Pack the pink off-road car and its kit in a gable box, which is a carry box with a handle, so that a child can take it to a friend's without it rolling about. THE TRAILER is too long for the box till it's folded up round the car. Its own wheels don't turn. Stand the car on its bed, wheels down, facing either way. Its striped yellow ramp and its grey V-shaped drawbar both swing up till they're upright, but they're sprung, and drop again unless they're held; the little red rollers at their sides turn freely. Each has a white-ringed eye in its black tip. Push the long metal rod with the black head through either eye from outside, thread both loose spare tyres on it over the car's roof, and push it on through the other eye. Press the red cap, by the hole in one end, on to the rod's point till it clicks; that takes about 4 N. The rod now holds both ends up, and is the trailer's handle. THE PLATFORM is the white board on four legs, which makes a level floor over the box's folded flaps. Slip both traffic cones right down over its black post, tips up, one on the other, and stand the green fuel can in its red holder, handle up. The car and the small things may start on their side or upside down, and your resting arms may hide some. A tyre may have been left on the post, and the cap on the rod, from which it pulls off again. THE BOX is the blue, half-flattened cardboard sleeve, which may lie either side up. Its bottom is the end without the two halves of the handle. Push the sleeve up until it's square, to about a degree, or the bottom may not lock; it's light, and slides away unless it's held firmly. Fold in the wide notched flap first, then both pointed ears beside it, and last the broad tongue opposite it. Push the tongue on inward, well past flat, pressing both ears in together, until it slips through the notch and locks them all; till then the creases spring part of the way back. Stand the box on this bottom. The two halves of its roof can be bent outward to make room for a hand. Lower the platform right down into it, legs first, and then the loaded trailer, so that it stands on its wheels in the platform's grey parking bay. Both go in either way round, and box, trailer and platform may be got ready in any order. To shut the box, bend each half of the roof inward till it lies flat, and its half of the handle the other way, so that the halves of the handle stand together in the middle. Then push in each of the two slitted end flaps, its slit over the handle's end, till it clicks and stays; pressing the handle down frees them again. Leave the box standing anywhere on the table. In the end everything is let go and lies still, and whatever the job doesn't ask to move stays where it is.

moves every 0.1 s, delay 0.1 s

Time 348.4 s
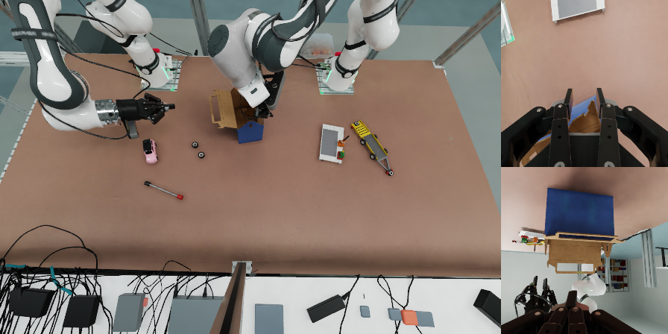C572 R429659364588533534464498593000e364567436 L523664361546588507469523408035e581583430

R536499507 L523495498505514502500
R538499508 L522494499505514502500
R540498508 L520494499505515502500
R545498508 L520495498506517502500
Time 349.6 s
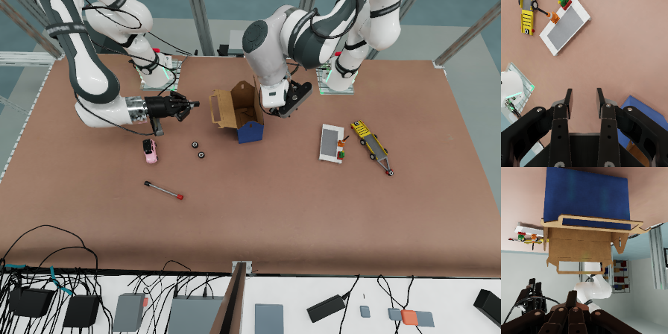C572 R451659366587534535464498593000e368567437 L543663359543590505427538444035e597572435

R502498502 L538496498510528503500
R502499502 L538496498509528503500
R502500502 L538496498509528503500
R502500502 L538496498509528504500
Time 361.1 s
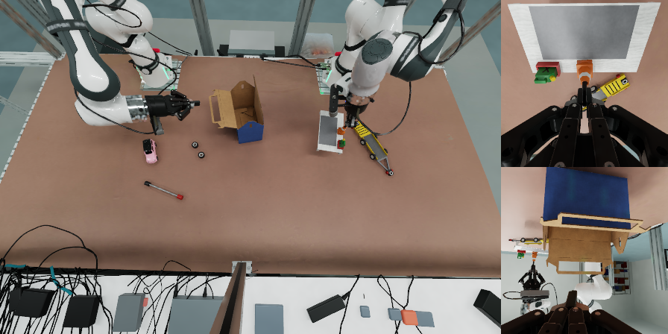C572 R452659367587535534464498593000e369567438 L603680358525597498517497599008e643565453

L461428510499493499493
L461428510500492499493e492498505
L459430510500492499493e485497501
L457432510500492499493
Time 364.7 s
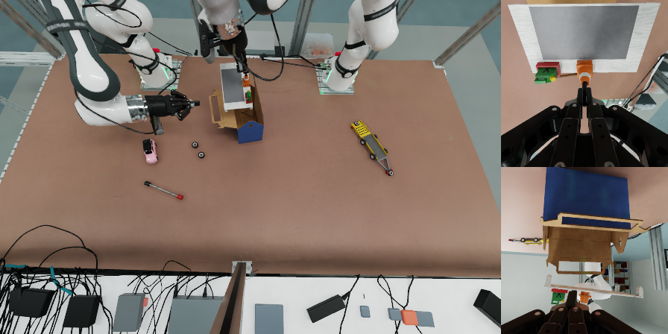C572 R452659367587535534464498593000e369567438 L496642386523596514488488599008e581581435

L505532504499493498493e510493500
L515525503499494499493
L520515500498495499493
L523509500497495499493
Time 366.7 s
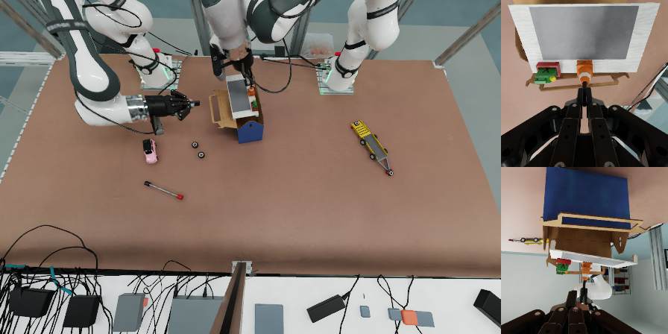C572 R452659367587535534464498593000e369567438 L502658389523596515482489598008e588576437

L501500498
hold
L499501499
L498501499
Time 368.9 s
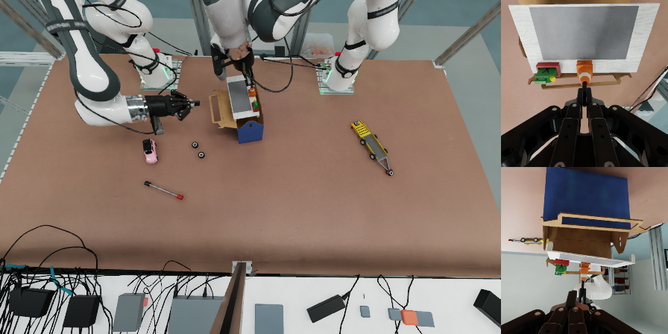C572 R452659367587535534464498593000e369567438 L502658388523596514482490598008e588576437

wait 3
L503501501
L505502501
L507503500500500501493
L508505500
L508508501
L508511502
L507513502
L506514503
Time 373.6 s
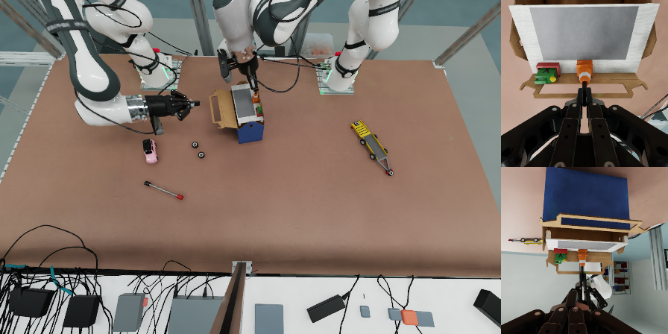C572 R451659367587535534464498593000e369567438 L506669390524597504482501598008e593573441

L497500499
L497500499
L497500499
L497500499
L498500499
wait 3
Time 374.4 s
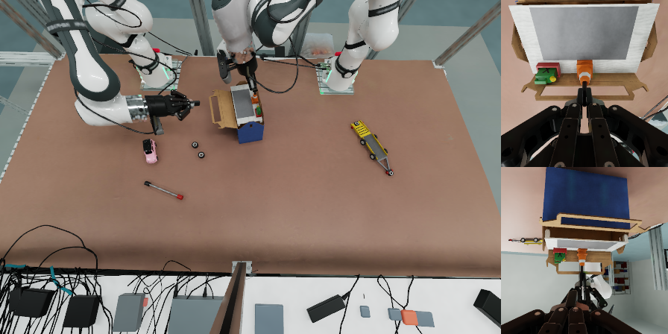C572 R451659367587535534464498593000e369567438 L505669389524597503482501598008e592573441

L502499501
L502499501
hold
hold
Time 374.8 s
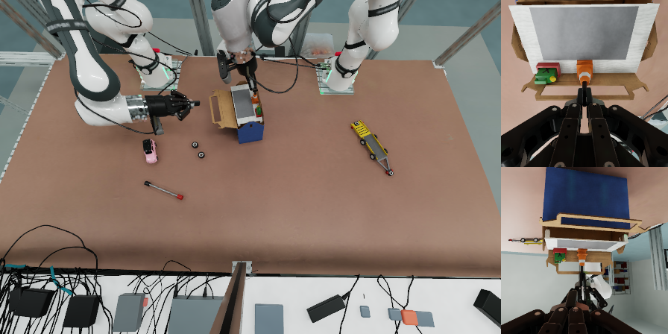C572 R451659367587535534464498593000e369567438 L505669389525597503482501598008e592573441

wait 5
L498499500
L496499500
L496501500
L497503500
L497506500
L497507500
L497507500
L497506500
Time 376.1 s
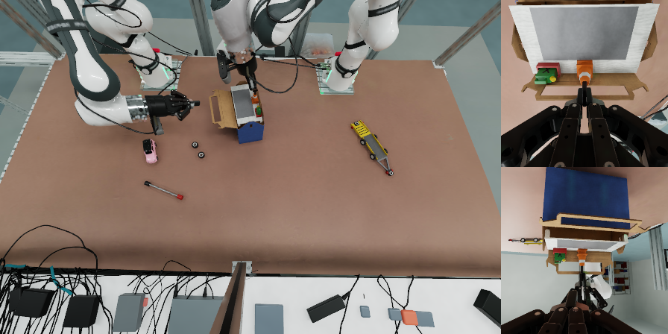C572 R451659367587535534464498593000e369567438 L505669389525597504482501598008e592573441

L499505501
L500504501
L502504501
L504504501
L505504502
L507504502
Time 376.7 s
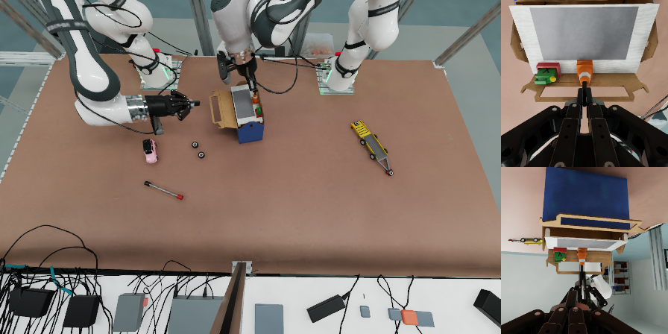C572 R451659367587535534464498593000e369567438 L506669389525597504482501598008e591573441

L507504502
L506503502
L503503501
L499504501
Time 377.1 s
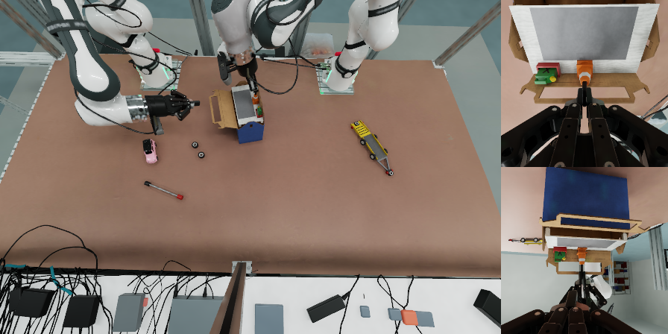C572 R451659367587535534464498593000e369567438 L506670389526597504482501598008e591573441

L499504501
L499504501
L499504501
L499504501
L500504501
L500503501
hold
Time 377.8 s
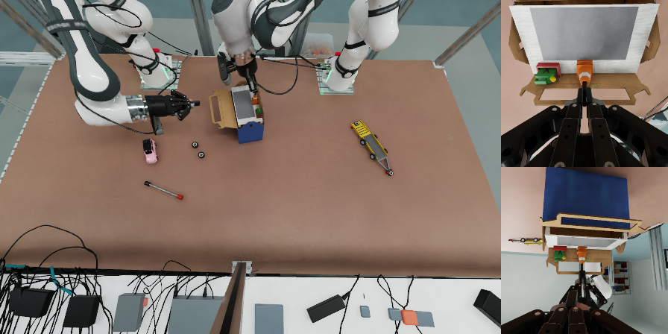C572 R451659367587535534464498593000e369567438 L506671389525597504482501598008e591573441

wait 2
L501498501
L501498501
L501498501
L501498501
L501498501
L501498501
hold
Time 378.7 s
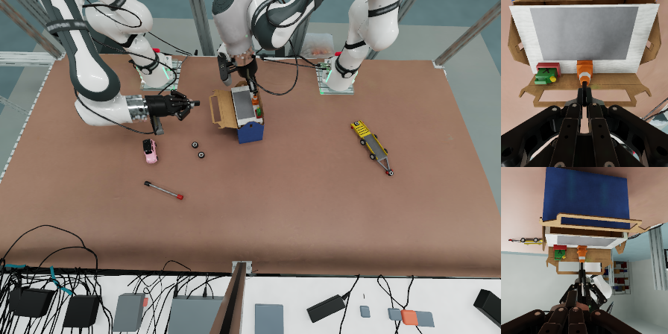C572 R451659367587535534464498593000e369567438 L506671389525597503482501598008e592573441

hold
hold
hold
hold
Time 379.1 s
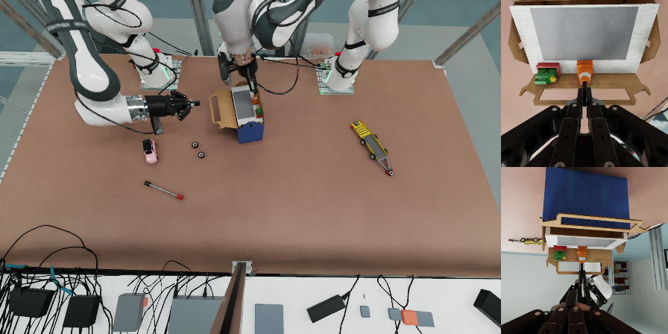C572 R451659367587535534464498593000e369567438 L506671389524597503482501598008e592573441

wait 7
L500504500
L500507499
L500511499
L499515498
L498517498
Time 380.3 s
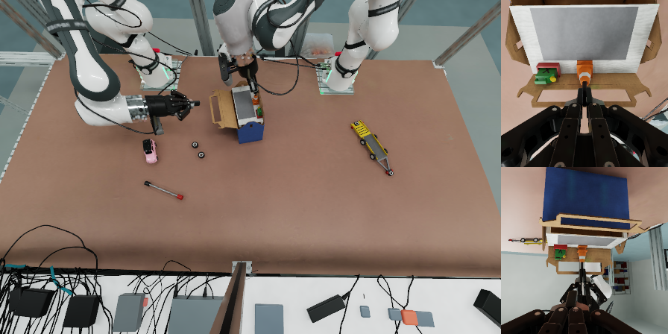C572 R451659367587535534464498593000e369567438 L506672390525597504482501598008e592573441

L497519498
L497524498
L496528497
L496533497
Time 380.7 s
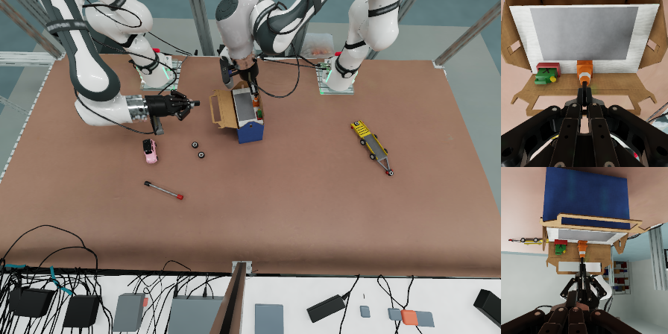C572 R451659367587535534464498593000e369567438 L507676390524597503483501598008e592573441

L495535497
L495536497
L495536497
L495535497
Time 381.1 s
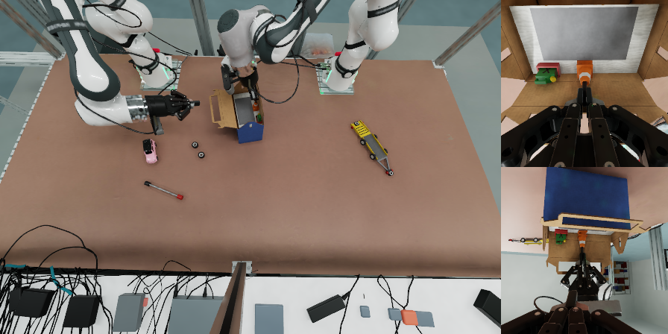C572 R451659367587535534464498593000e369567438 L507685390524597503483501599008e589575440

L495535498
L496535498
L496535498
L496533498
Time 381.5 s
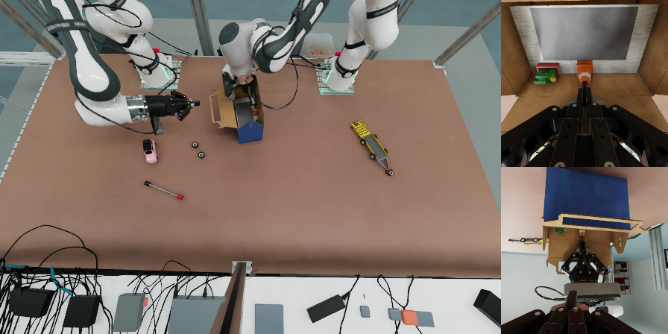C572 R451659367587535534464498593000e369567438 L507694390525597503484501599008e587577439

L495530498
L495526498
L495522498
L495519499
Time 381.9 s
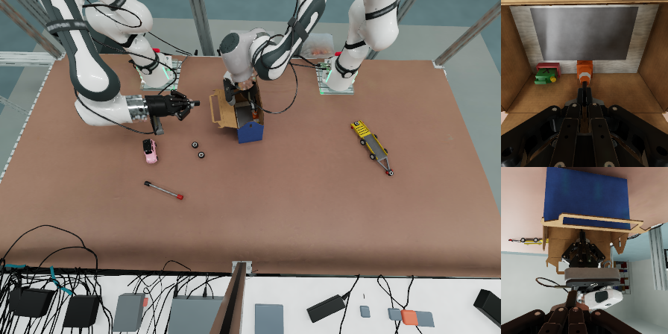C572 R451659367587535534464498593000e369567438 L507701390525597503484502599008e584578438

L496517499
L496517499
L496517499
L496517499
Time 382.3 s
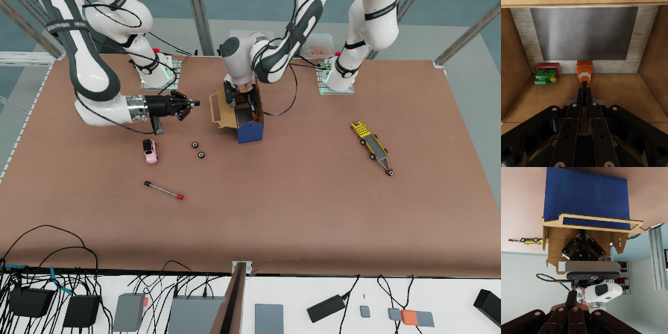C572 R451659367587535534464498593000e369567438 L507705390525597502484502599008e583579437

L496515499
L496512499
L496510499
L496508499
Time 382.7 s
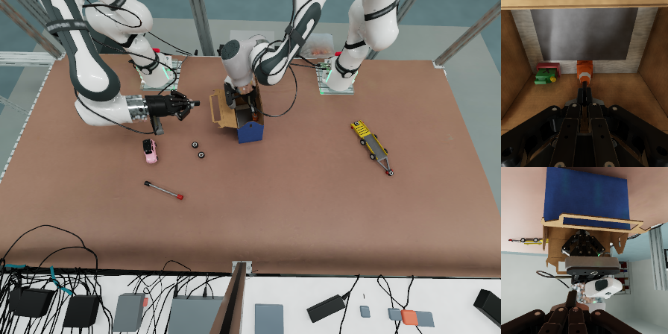C572 R451659367587535534464498593000e369567438 L507707390525597502484502599008e582580437

L496507499
L496507499
L496505499
L496503499
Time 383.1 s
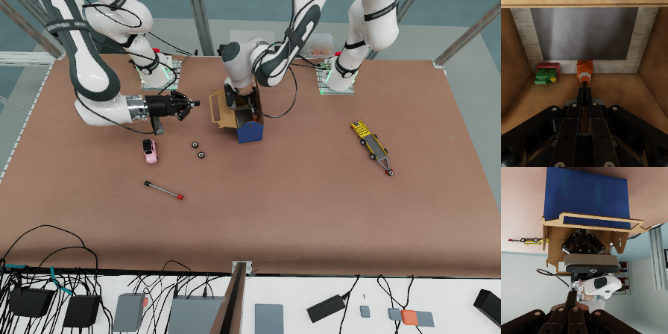C572 R451659367587535534464498593000e369567438 L507708390525597503483501599008e581581437

L497501499
L497501499
L498501499
L498501499
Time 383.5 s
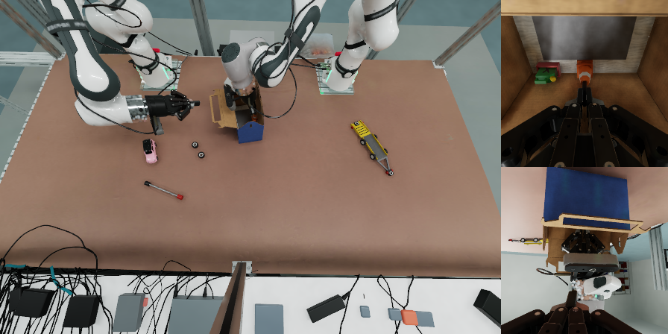C572 R451659367587535534464498593000e369567438 L506708389524597504482501598008e581581436

hold
hold
hold
hold
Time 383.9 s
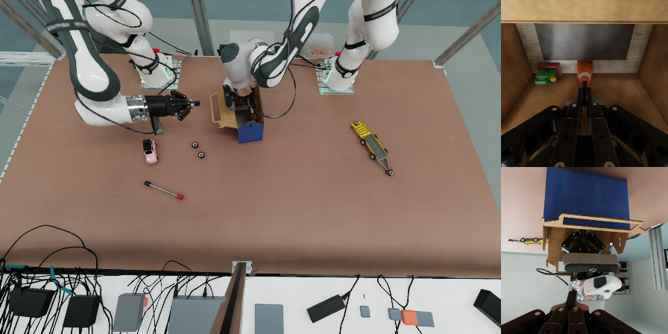C572 R451659367587535534464498593000e369567438 L506709389524597504482501598008e581581436

hold
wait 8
R496505491492497501500 L501501501501500500514
R493511483484493503500 L501501501501500500508
R490517475478490503514 L501501501501500500523
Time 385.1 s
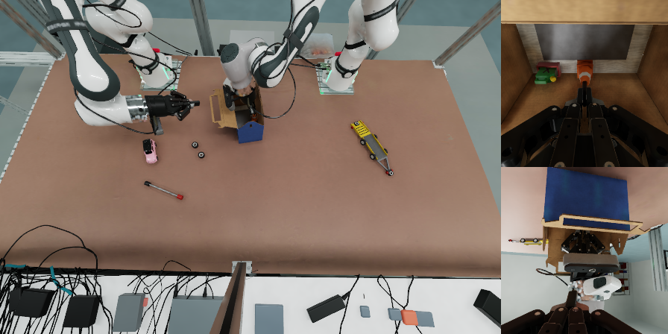C572 R451659366586537535463500593000e369567438 L506709389524597504482501598013e580581436

R490521469475488503505 L500499500500501500512
R491524467475487503507 L495481499500501501513
R492527466475486503500 L490464498
R494527468477485502500 L488451498
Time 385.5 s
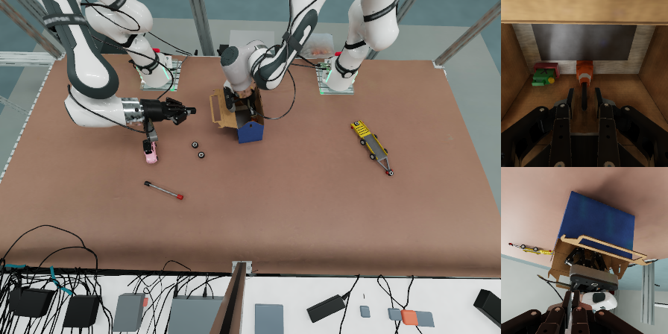C572 R447662359581549533453519586007e369567436 L506710389525597505482500598031e580582436

R495526470479485502500 L489443499
R497523474482487502500 L492445500
R497522475484487501505 L493445501
R497521477485487501505 L493446501
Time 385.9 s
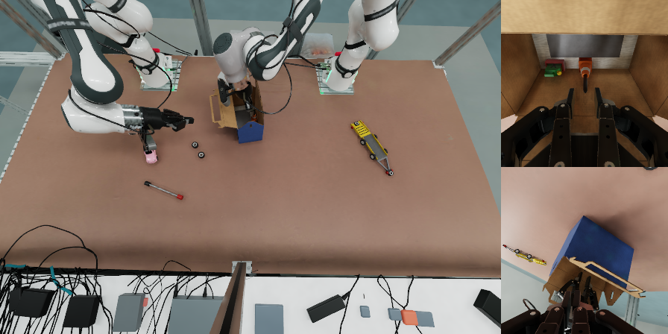C572 R444668352574559531442533575008e369569432 L502697388525597505482500598030e581581437

R497521477485487502505 L492446500
R499518481488490501500 L494458500
R499518481488489501500 L495457498
R498519481488488501500 L496456496
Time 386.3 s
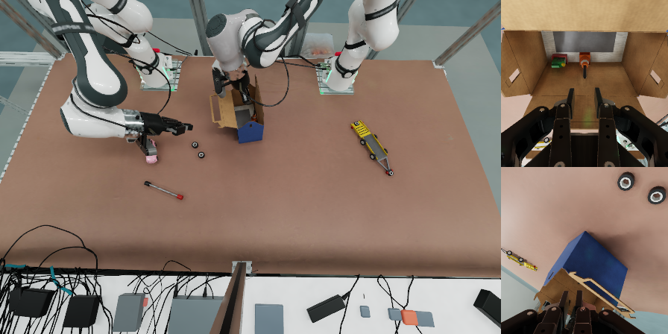C572 R442671347569565530434540564013e369570428 L499684388525597505481500598030e583579437

R497521478486487502500 L496450495
R499518482489489501500 L497458495
R499519481490489501505 L503462485
R498520481489487501505 L510465475
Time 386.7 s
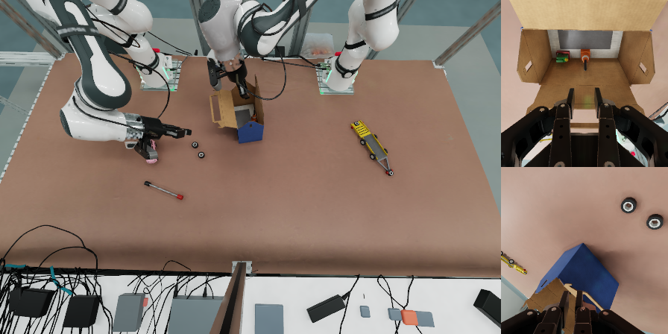C572 R440674343565571529428544553013e370571426 L496673387525597505481500598030e583579437

R497521478487486501505 L515465465
R499518481490488501500 L514471470
R499519481490488501500 L518474468
R498520480490487502500 L521477468499501500500
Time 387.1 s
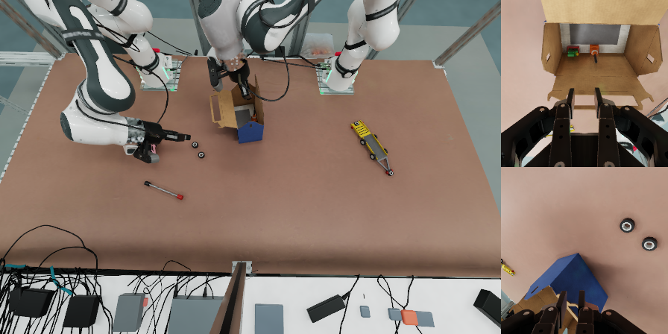C572 R438677339560575528422547541018e370573423 L499665379524597505480499598030e584579435

R497521478488485502500 L526478465
R499518482491488501500 L522481472
R499519482491487501505 L529485475497497500505
R498520481490486502505 L536489477495493500505
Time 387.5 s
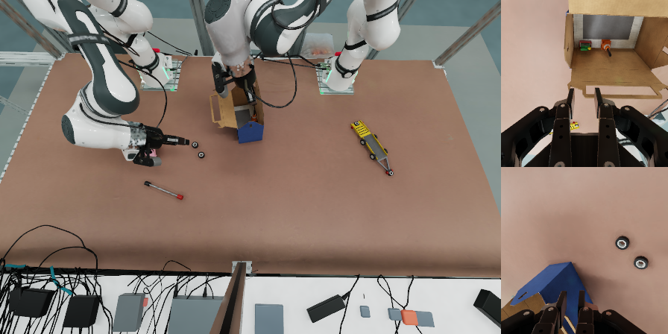C572 R436679335554580526417547528018e371574421 L504661369524597506479499598030e586579433

R497522478489484502505 L544491477494489500505
R499519482492487501500 L539493484494491500500
R499520481492487501500 L543496486493490501500
R498521480492486502500 L546499488492489501500
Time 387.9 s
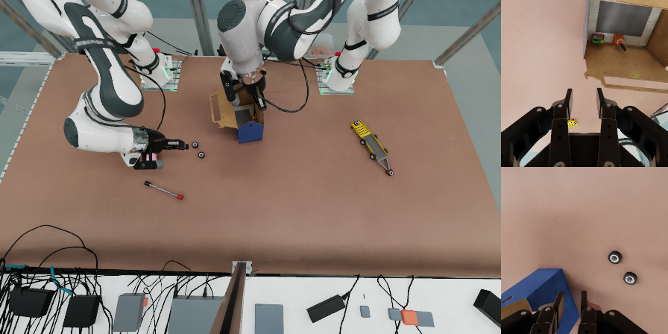C572 R435682331549584525413547515023e372576418 L512661363523597506470501595035e589577432

R497522478490484503500 L553502487491487501500
R499519482492486502500 L546500490492490500500
R499520482493486502505 L548500489492490500507
R498521481492485502505 L550500488492489500507
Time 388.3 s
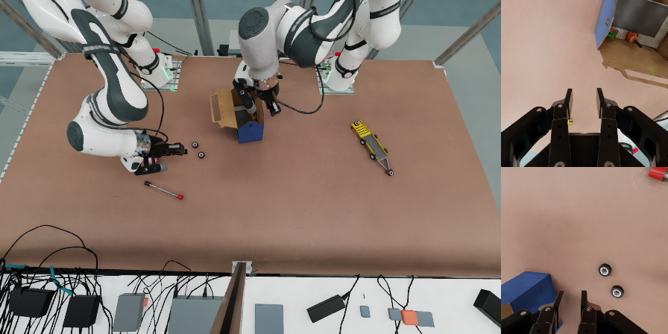C572 R433685326543588523410544501023e373578415 L522662359521598505459504591036e595573434

R497522478491483502505 L554502486491488500507
R499520482493486502500 L545501489492491500500
R499520481494485502500 L547501490492490500500
R498521480494484503500 L548502490491489500500
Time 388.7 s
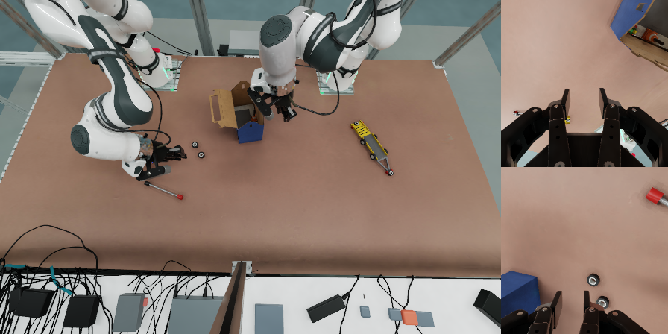C572 R431688322537591521409540487028e374580413 L534664354520598504448507585042e601570435

R497522478493482503500 L553503488491488501500
R499521482494486502500 L544502491492491501500
R499521482495485502504 L547502492493491501508
R497522481494484503500 L548503493492489501508
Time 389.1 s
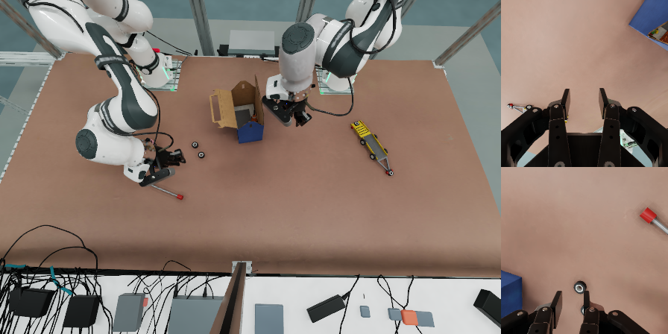C572 R429691318530593519410535473028e375582410 L545666350519598502438510578043e607568437

R496523479494482503500 L552505492491488500508
R499520483495485502500 L543503495492491500500
R499521482495485502500 L545504497493491501505
R498522481495484503500 L546505498493489501500
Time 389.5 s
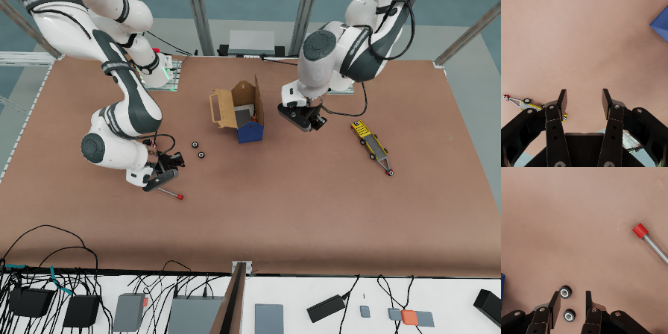C572 R427693313524595517413529461032e376585407 L556669346518598501429513570051e612567438

R497523479495482504500 L552507497492488501500
R499521482496485503500 L543505499493491501500
R499522482496484503506 L544506501493490501500
R497523481496483504506 L545507502492489502500
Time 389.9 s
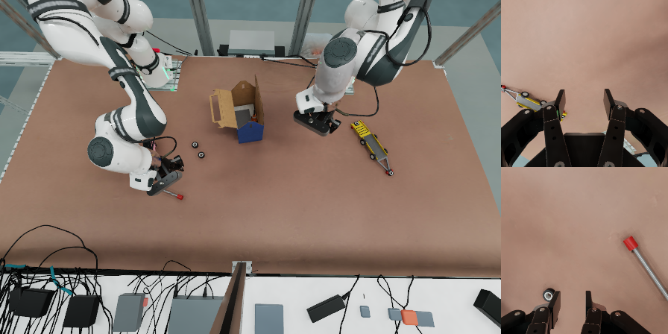C572 R425696309518597515417523449032e377587405 L568672344517598500421514560055e617566440

R496524479496481505506 L549509501492488502500
R499521482497485503500 L540507503493491502500
R499522482498484503500 L542508505493491502508
R497523481498483504500 L543509506493490501508
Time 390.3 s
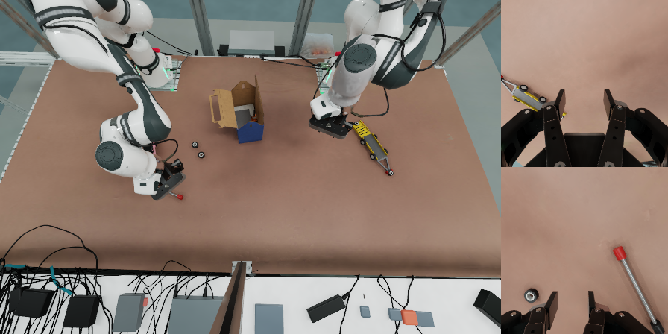C572 R424699305511599512424516437038e379591402 L579676342516599498414515549055e622565442

R496524480498481505500 L547511506492488502507e526496523
R498522484499484504500 L538508507494491502500e522497522
R498522485499484504505 L539509509493491502504
R497522484500483505505 L540509510493490501505
